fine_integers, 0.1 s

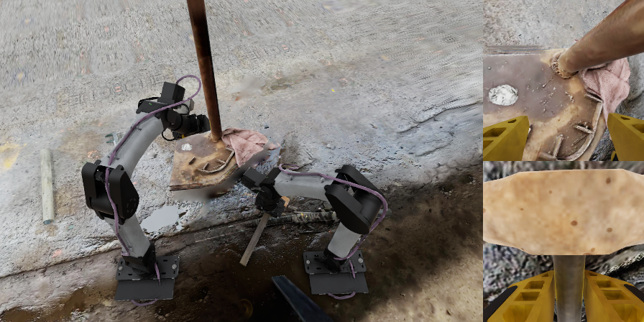R 185 -109 20, 9 -5 -100, -49 -87 0, 23. L 417 144 209, 42 -36 -83, -3 -92 38, 70. Camera -190 -3 916, 56 -1 -83, -3 -100 -1
18547,-10863,1994,30101,-7837,1484,2279,41685,14418,20937,26860,765,6021,7021

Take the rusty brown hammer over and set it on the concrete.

18418,-10699,4500,30165,-7860,1496,0,41695,14428,20958,26874,782,6021,7054
